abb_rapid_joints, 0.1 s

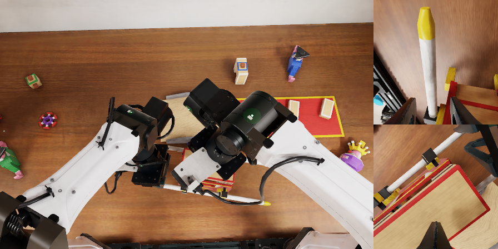R joints 43 90 86 -78 -11 -88, 201 -17 214, -4 24 -97, 75 64 12, 0. L joints -30 91 64 -70 18 -107, 183 90 112, -29 -21 -93, 95 -20 -25, 31. Camera 66 30 793, 36 -1 -93, -3 -100 0
T_ROB_R: MoveAbsJ [42.9,89.8,85.6,-77.7,-11.2,-88.0], vmax, fine, tool0;
T_ROB_R: g_MoveTo 0.0;
T_ROB_L: MoveAbsJ [-29.7,91.4,63.5,-70.3,18.0,-107.3], vmax, fine, tool0;
T_ROB_L: g_MoveTo 30.8;

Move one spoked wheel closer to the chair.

T_ROB_L: MoveAbsJ [-29.4,91.4,63.6,-70.8,17.2,-107.3], vmax, fine, tool0;
T_ROB_L: g_MoveTo 35.9;
